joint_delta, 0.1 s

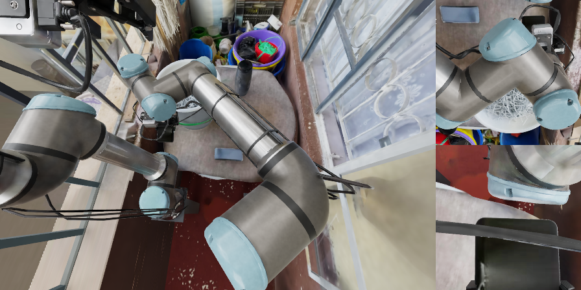R joints 130 -84 90 -93 -87 35, 300 218 277, -8 1 -100, -9 100 2, 66. L joints 1 -106 32 -15 -62 -90, 258 142 714, 47 2 -88, -1 100 2, 88. Camera -21 -46 907, 38 5 -93, 7 -100 -3

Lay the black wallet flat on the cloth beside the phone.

R421304679489507589460
